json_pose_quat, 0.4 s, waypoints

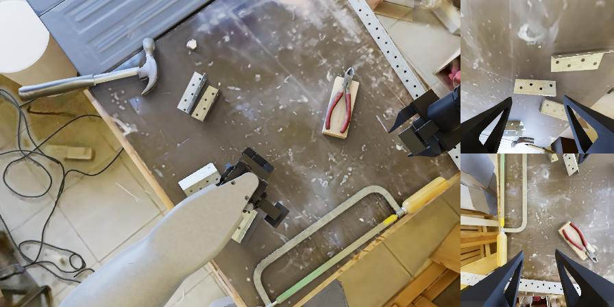R 508 -280 142, -15 40 -90, 94 33 -1, 54. L 519 40 46, 12 -3 -99, -58 81 -10, 89. Camera 436 85 914, 17 -5 -98, -26 -97 0
{"right": {"position": [0.508, -0.280, 0.142], "rotation": [0.180, -0.565, -0.796, -0.125], "gripper": 0.054}, "left": {"position": [0.519, 0.040, 0.046], "rotation": [0.055, -0.306, 0.950, -0.034], "gripper": 0.089}}

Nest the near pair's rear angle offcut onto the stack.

{"right": {"position": [0.507, -0.280, 0.140], "rotation": [0.181, -0.566, -0.795, -0.122]}, "left": {"position": [0.520, 0.040, 0.042], "rotation": [0.053, -0.301, 0.952, -0.030], "gripper": 0.090}}
